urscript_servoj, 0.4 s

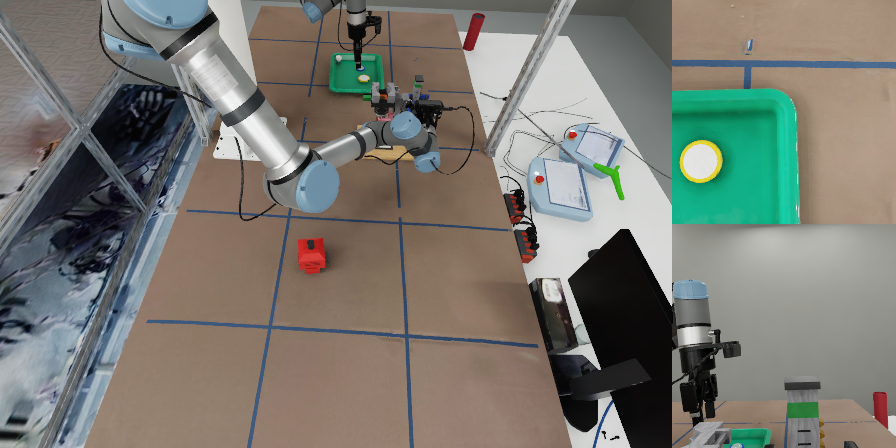R joints 50 -46 68 -145 238 -141, 641 -41 264, -2 100 1, 100 2 0, 47. L joints -41 -103 -118 -91 -112 -62, 427 327 171, 11 0 -99, 0 -100 0, 70. Camera 410 -1103 1005, -3 57 -82, 100 6 1
servoj([0.8648, -0.8064, 1.1837, -2.5249, 4.1504, -2.4579]) # right
rq_move(118) # right
servoj([-0.7134, -1.7891, -2.0656, -1.5836, -1.9572, -1.0860]) # left
rq_move(53) # left

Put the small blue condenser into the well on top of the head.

rq_move(117) # right
servoj([-0.8486, -1.5358, -1.9253, -1.8732, -2.1082, -0.9336]) # left
rq_move(52) # left
